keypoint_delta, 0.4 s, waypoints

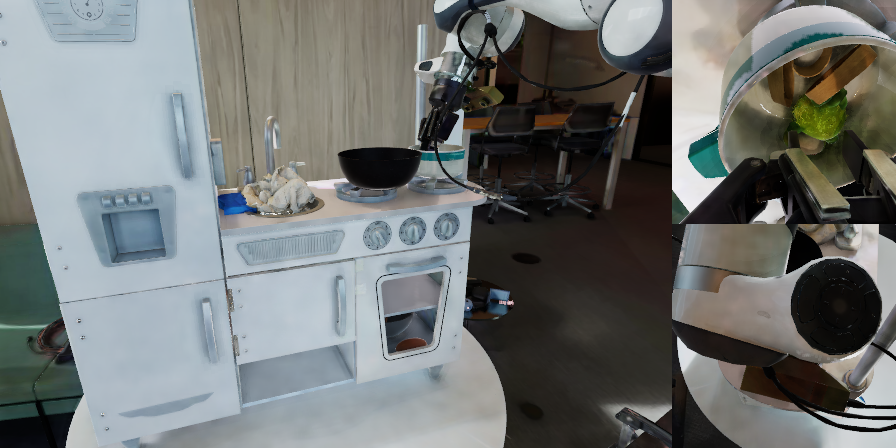R 199 146 897, -35 90 -25, 21 -18 -96, 38. Camera 669, -1 32 95, 100 3 0

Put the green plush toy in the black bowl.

R501519496502501507507502498
